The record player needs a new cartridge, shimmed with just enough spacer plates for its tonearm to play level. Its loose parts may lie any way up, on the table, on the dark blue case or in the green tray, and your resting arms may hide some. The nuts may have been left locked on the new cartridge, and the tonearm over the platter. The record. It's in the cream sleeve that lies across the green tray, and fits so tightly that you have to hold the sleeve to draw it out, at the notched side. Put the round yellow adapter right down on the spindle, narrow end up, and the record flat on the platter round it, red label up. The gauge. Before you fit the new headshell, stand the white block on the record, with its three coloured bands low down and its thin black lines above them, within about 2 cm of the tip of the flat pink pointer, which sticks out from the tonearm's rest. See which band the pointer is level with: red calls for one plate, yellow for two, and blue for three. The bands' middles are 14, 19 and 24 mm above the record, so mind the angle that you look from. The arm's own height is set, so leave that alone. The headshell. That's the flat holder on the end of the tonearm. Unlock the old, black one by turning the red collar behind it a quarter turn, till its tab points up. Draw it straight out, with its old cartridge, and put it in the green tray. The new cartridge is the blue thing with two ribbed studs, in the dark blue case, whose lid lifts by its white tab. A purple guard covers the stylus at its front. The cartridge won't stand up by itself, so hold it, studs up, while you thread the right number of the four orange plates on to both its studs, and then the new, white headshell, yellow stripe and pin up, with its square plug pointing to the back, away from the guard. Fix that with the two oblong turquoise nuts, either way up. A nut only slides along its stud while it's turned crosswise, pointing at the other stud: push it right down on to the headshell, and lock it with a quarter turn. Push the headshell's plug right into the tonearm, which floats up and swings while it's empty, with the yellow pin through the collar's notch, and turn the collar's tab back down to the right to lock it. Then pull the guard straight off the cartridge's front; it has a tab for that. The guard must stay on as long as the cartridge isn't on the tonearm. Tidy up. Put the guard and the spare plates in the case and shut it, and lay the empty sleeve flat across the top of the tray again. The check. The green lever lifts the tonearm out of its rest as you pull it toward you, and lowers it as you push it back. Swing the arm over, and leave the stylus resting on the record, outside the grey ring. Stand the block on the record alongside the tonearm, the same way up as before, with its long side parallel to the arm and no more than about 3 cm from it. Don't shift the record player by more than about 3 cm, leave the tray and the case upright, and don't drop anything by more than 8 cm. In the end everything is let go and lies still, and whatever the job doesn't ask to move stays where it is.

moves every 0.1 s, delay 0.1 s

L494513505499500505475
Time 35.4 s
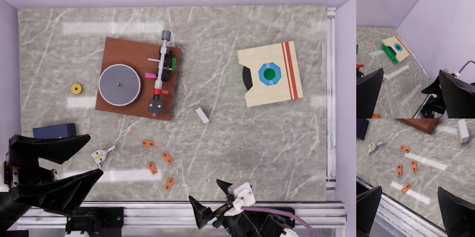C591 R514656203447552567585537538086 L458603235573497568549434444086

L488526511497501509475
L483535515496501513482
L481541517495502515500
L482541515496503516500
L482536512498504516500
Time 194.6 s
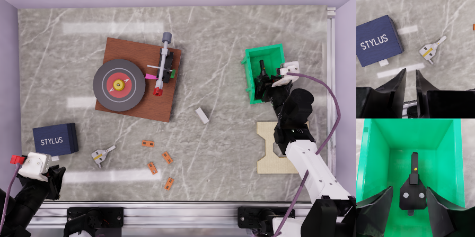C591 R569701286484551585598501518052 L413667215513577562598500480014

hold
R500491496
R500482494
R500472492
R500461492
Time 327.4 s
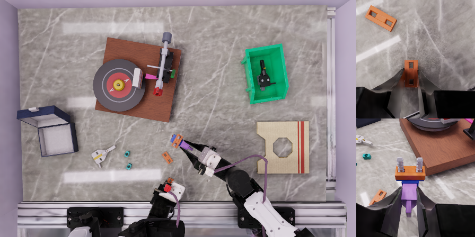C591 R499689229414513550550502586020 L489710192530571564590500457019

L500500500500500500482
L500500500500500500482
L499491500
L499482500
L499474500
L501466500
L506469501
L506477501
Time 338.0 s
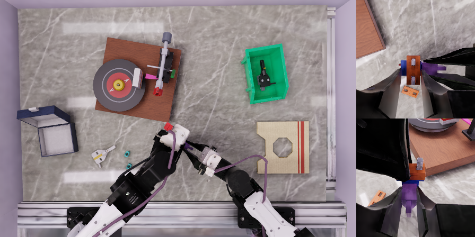C591 R500688229415512550551502586020 L496684233544571555586486450029

L499468506502500497500
L498466504
L498464503501501498500
L485467500499505502500
L471473497496508506500
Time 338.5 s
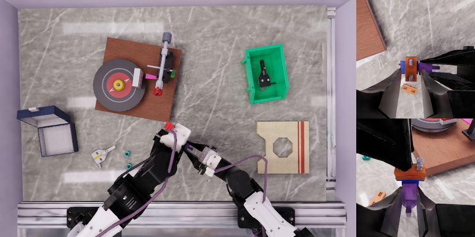C591 R500688229415512550551502586020 L496677233544571555585486450029

L458486493493511510500
L453496489492514512500
L461501487492514511500
L463506485491516511505
L464508484491516511505
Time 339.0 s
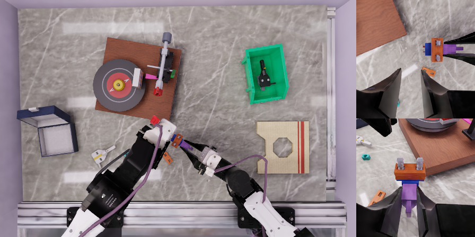C591 R500688229415512550551502586020 L481676233537580546583493445030

L467507486492515509500
L464509487492515509500
L462511486491516510500
L465512485491515509500
L462515483490515511500
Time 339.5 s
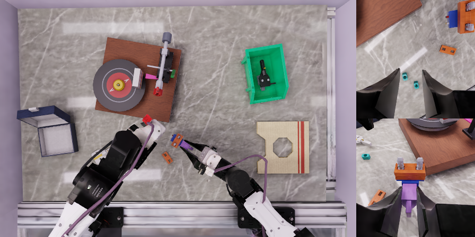C591 R500689229415513550551502586020 L468680230531589534576499435034

L461519482489516511500
L464520482488515511500
L461524481487514511500
L461526480486515512500
L462526480486514511500
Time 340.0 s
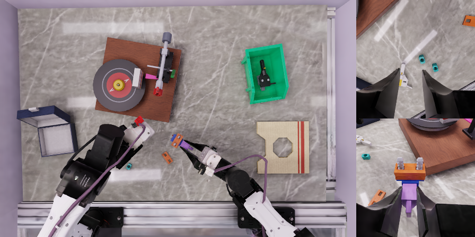C591 R500689229415513550551502586020 L454685228522595524567503426034

L462529481486513511500
L465529483488512511500
L468528484489511510500
L472525486490510509500
L480517489492507506500
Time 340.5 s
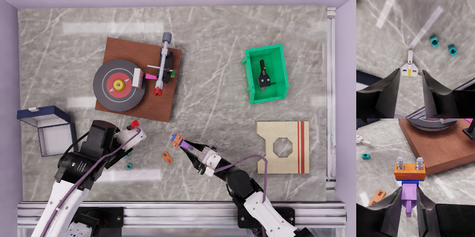C591 R500689229415513550551502586020 L441695224511599510557502418034

L486516491494505504500
L490516492495504502500
L492517492495503501500
L493517494496502501500
L494516495496501500500
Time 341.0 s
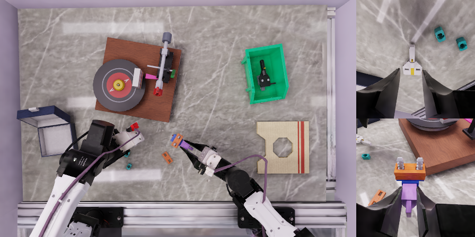C591 R500689229415513550551502586020 L438699223508599507553501415034

L495515495496501500500
L495514495496501500500
L495514494496501501500
L496511494496501500500
L496508494497501500500
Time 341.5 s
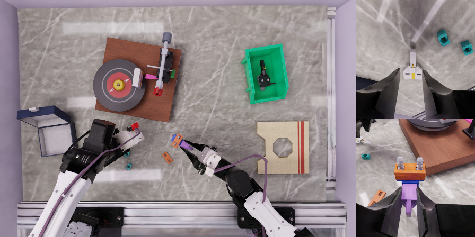C591 R500689229415513550551502586020 L438702223507600506553502415034

L496506494497501500500
L496505493496501500500
L496504493496501500500
L497504493496500500500
L497504493496500500500
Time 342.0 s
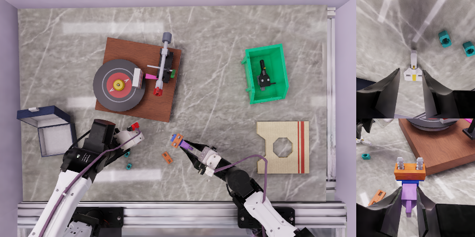C591 R500689229415513550551502586020 L437703223507600507552502415034

L498503493496500500500
L498502494
L500501497
L501500497
L501500498
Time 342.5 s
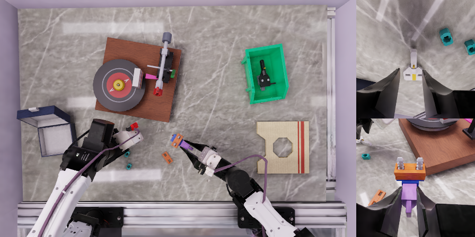C591 R500689229415513550551502586020 L436704223506600505552501415034

L501500498
hold
hold
hold
hold
